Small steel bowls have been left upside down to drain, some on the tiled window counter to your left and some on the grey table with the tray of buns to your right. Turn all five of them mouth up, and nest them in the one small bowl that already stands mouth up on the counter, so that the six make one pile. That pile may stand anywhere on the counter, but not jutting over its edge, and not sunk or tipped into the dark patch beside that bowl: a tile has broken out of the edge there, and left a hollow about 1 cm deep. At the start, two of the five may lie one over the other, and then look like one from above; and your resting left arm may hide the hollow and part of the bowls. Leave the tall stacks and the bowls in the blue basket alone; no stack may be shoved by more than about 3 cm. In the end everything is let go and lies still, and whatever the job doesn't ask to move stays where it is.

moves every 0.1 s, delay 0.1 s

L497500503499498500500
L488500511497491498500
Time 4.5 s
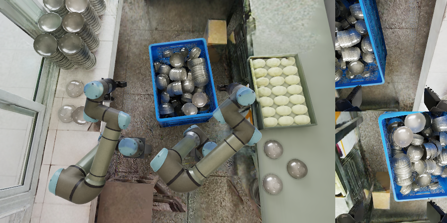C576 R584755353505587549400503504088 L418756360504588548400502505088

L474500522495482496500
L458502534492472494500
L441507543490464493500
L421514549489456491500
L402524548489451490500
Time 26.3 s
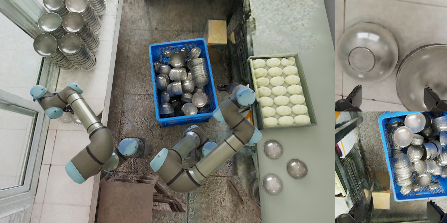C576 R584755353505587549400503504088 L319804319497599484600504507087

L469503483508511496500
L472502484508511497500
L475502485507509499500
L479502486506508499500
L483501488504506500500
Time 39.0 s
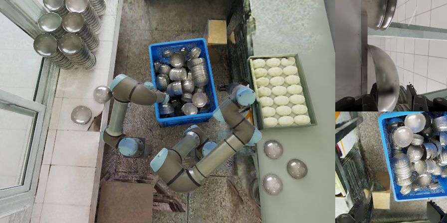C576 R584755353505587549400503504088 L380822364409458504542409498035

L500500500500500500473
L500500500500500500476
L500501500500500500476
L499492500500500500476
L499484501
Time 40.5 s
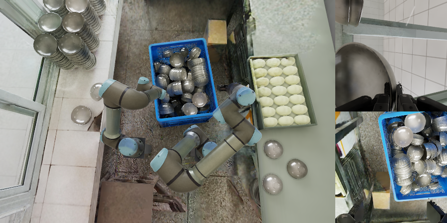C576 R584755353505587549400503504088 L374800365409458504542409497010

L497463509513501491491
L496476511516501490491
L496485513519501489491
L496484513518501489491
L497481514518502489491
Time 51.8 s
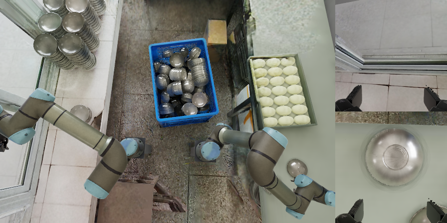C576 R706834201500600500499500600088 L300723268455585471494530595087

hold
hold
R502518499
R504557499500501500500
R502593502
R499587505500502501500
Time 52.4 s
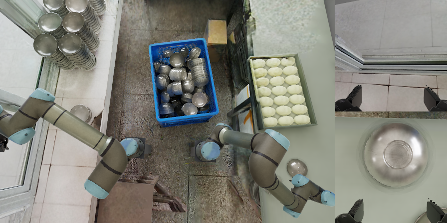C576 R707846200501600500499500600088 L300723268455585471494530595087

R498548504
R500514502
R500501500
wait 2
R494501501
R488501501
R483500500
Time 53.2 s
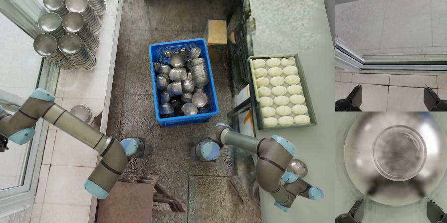C576 R705863202500600500501500600088 L300723268455585471494530595087

R488498499
R488499499
R487499500
R483499500
R487498500
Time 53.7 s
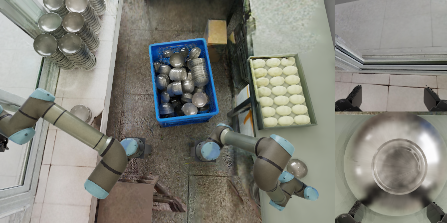C576 R699863202500600500501500600088 L300723268455585471494530595087

R488499499
R487499499
R483499500
R487499500
R488499500
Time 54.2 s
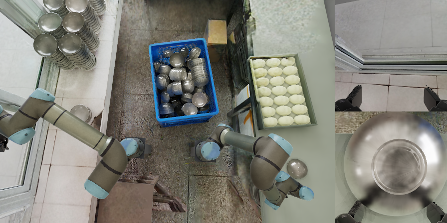C576 R692863202500600500501500600088 L300723268455585471494530595087

R487499499
R483499500
R488499500
R497478499
R504456498
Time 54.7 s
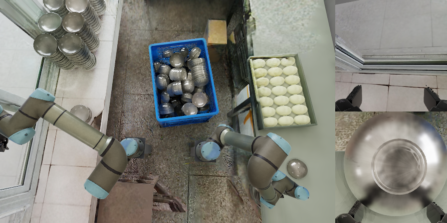C576 R687863202499600500501500600088 L300723268455585471494530595087

R505447488506496498472
R504456480511493497472
R502464470516491495473
R501464469516492494489
R498462466516492492500
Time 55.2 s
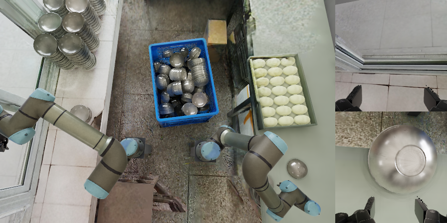C576 R688844194503599514493486599059 L300723268455585471494530595087

R497461467515492491500
R495457466514493489500
R494455467514494487500
R492453466513495485500
R491453468511496485500
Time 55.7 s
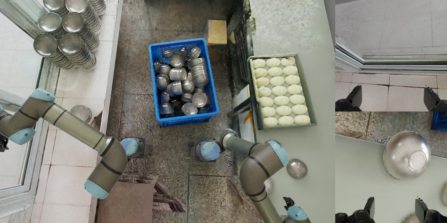C576 R687825179516591537478466592060 L300723268455585471494530595087

R490452468509497485500
R490451469508498485500
R493469480505499490500
R497486491502500495500
hold
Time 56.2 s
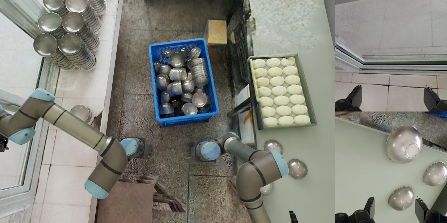C576 R683806167532581549467461586060 L300723268455585471494530595087

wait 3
R496510501503500500500
R485536505513501500500
R469571513527502499500
R455597524541506496500
R448604536550512491500
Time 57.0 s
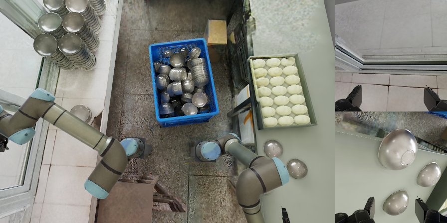C576 R674826171534564568468440573060 L300723268455585471494530595087

R447597545556519487500
R452580549558527483500
R461560547557533482500
R470541539553538484500
R479527528546537488500
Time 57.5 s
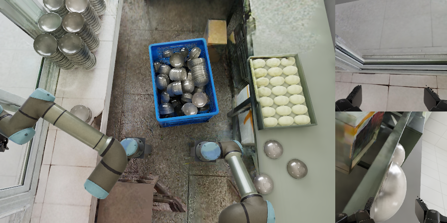C576 R655858189568492572467408520060 L300723268455585471494530595087

R485517517539534492500
R491511510530526495500
R495506505519517497500
R498503502508507498500
R499501501502502499500
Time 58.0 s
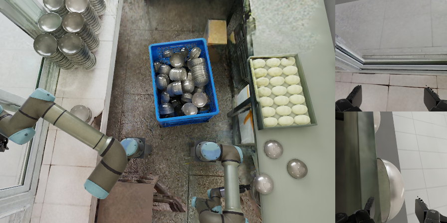C576 R649864196587458524459409489060 L300723268455585471494530595087

hold
hold
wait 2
R506495502
R512490503
R518485504
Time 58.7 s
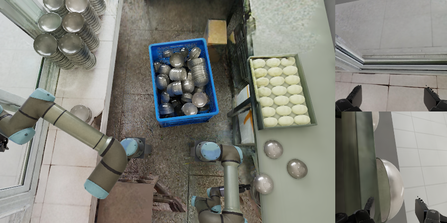C576 R651863196587457524459410489060 L300723268455585471494530595087

R518485504
R518485505
R517485505
R514488503
R511491502
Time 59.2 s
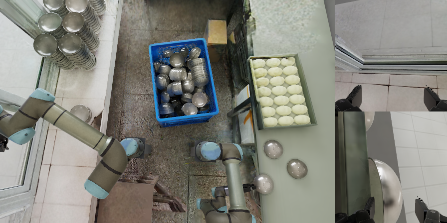C576 R658857198587457524459410489060 L300723268455585471494530595087

R505495501500500500460
R503496500500500500460
R500498499500500500460
R500499499499500500460
R500500500499500500472
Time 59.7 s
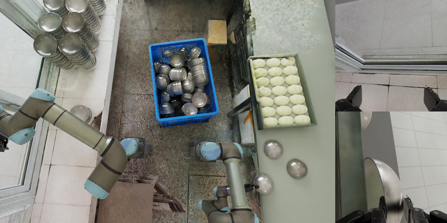C576 R660855199587457524459410488027 L300723268455585471494530595087

R500500500499500501475
R501500499500500501475
R501492499500500501475
R502484499
R503476501
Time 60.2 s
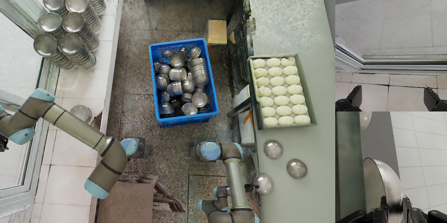C576 R660853199587458524459409488023 L300723268455585471494530595087

R504475501499500500478
R506476501499500500480
R507476501500500500482
R509477502500500500485
R510477503500500500486
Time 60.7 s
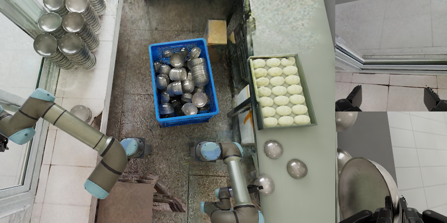C576 R662843199587458524459409488012 L300723268455585471494530595087

R512478503499500500489
R513478503500500500490
R511466508499499499490
R508454512499497497490
R509450526499492493490
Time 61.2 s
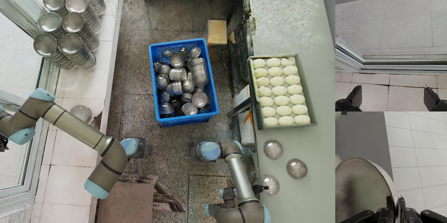C576 R667829202587457525458410488010 L300723268455585471494530595087

R512455536499488490490
R514460545500486487490
R512459544500486487490
R510460544502486486490
R508459544502486487490
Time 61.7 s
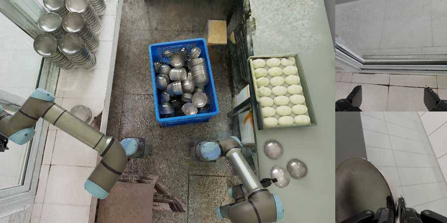C576 R671812218573444539447418479010 L300723268455585471494530595087

R507458543504487486490
R505457543504487486490
R504456542506487486490
R503455542506487486490
R503455540509488487490
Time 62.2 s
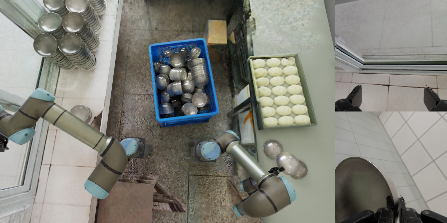C576 R674791239547426547437434460010 L300723268455585471494530595087

R502455539510488487490
R502455538512489488490
R502455538512489488490
R502471524508493493490
R501487511503497497490
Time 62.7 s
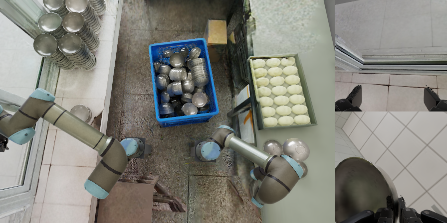C576 R675774254527412540435453441010 L300723268455585471494530595087

hold
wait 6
R499499503500499499490
R496498513498497498490
R492496527496493495490
R486494542494489493490
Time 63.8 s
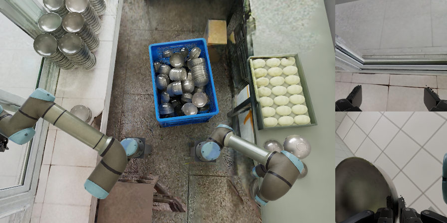C576 R674772258523412541435455439010 L300723268455585471494530595087

R480493555493485490490
R472493566491481487490
R463494574490478484490
R454496579489475481490
R444498581490473479490
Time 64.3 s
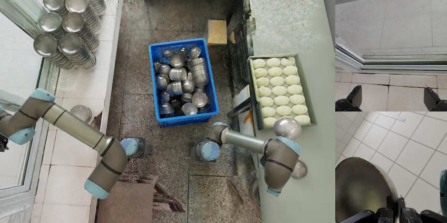C576 R660769288489418556446458427010 L300723268455585471494530595087

R435502581489471477490
R426505577490469475490
R419509572491468472490
R414512565493466470490
R410515557494466469490
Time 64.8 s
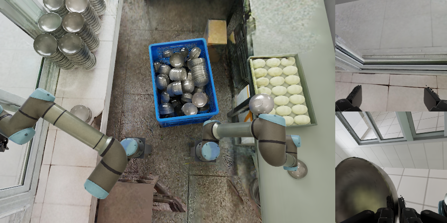C576 R631771319439438550466463414010 L300723268455585471494530595087

R409517548496465467490
R410519540499466466490
R412519533502466465490
R415518526504467466491
R419516521507468466491
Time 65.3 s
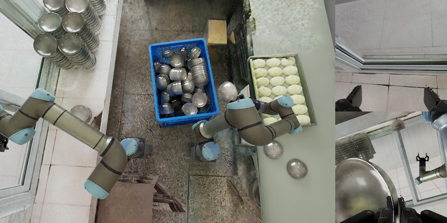C576 R587780340401489502501471404009 L300723268455585471494530595087

R424514517510469467491
R427510515514470469491
R430505512516472471491
R432500510518473473491
R435495507520476476491
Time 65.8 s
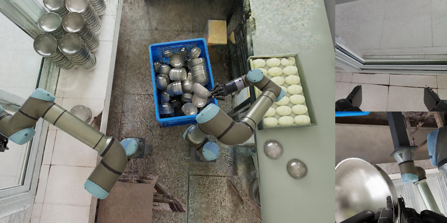C576 R554784346416540462534483407009 L300723268455585471494530595087

R437491506521477479491
R439486503521479482491
R442483501521481485491
R446480497520483488491
R450479495519485491491
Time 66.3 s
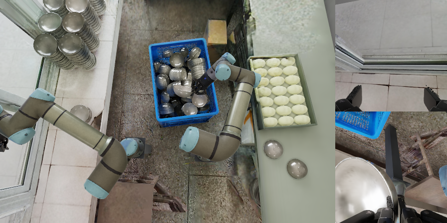C576 R529779347443570458557498418009 L300723268455585471494530595087

R455479494517487493491
R462481493515489495491
R469483494512492497491
R478487494509494498491
R486492497505497499491
